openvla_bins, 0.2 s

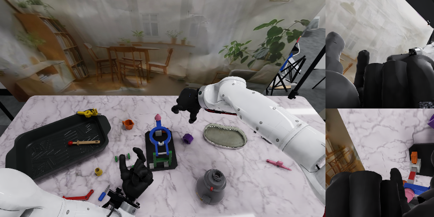R 98 23 738, 4 71 70, 70 48 -53, 55, tips -33 -114 189, -17 -190 203, -24 -135 99, -2 -129 88, 10 -129 84. L -116 154 607, -49 -85 17, 86 -45 22, 31, tips -17 135 199, -3 170 190, -23 135 90, -9 132 79, 7 126 76. Camera 705, 1 -68 -73

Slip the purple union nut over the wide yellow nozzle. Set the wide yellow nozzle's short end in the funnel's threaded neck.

148 140 133 141 139 118 156 128 128 128 128 128 128 128 128 128 128 128 128 128 128 128 124 128 128 120 141 113 94 128 128 128 128 128 128 128 128 128 128 128 128 128 128 128
